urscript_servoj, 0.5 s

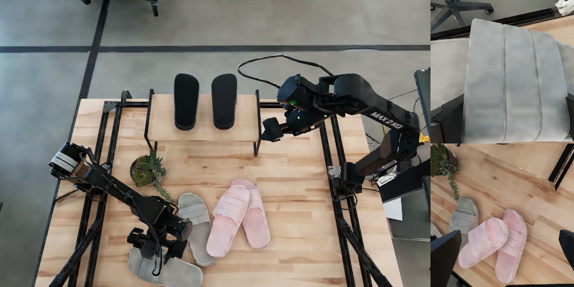R joints -11 87 111 -87 -2 55, 57 -151 342, 5 45 -89, 42 -82 -39, 79. L joints -27 106 57 -31 39 74, -248 211 50, -62 16 -77, 25 97 -1, 65. Camera -303 15 1047, 43 0 -90, 0 -100 0
servoj([-0.1918, 1.5214, 1.9344, -1.5214, -0.0341, 0.9525]) # right
rq_move(2) # right
servoj([-0.4626, 1.8521, 0.9898, -0.5494, 0.6838, 1.2976]) # left
rq_move(47) # left

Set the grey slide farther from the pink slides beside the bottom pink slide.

rq_move(0) # right
servoj([-0.4620, 1.7359, 1.1213, -0.7919, 0.6835, 1.3007]) # left
rq_move(145) # left
